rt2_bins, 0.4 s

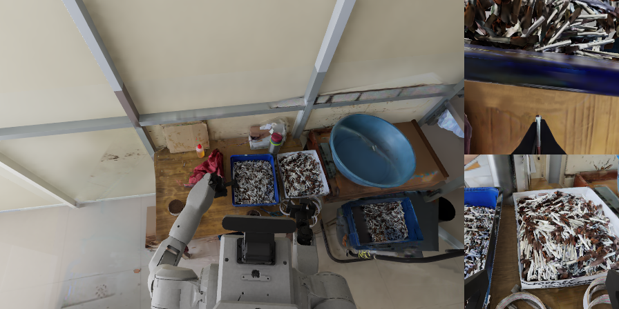R 443 -259 167, 93 -4 -36, -4 -100 2, 89. L 508 126 38, 3 -28 -96, -98 -21 3, 3. Camera -17 54 1432, 49 2 -87, 5 -100 0

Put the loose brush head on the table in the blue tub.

0 128 128 128 128 128 128 2 127 126 134 128 128 128 255
